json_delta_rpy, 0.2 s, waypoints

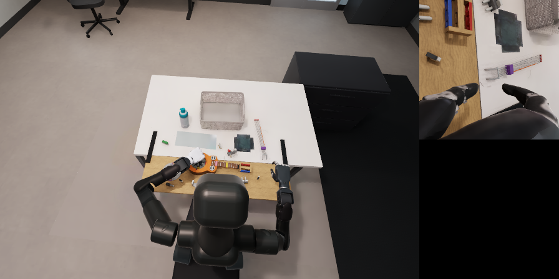R 426 -321 175, 61 33 -72, 77 -6 63, 27, tips -16 94 167, -16 145 178, -33 104 137, -39 104 115, -53 104 115. L 471 128 88, 0 -1 -100, 60 -80 1, 18, tips 42 111 147, 41 158 145, 50 116 106, 63 116 91, 86 113 82. Camera -88 29 1286, 52 3 -86, 8 -100 2

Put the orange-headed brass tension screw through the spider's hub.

{"right": {"position": {"x": -0.1, "y": 0.1, "z": -0.1}, "rotation": {"roll": -0.2, "pitch": 0.0, "yaw": 0.0}, "grip": 0.49, "thumb": {"thumb_x": 0.1, "thumb_y": 0.7, "thumb_z": -0.2}, "index": {"index_x": 0.0, "index_y": -0.2, "index_z": 0.0}}, "left": {"position": {"x": 0.8, "y": 0.8, "z": -1.0}, "rotation": {"roll": 0.0, "pitch": -0.2, "yaw": 0.0}, "grip": 0.00, "thumb": {"thumb_x": 0.0, "thumb_y": -0.8, "thumb_z": 0.3}, "index": {"index_x": 0.1, "index_y": 0.5, "index_z": 0.1}, "little": {"little_x": 0.0, "little_y": 0.0, "little_z": -0.1}}}
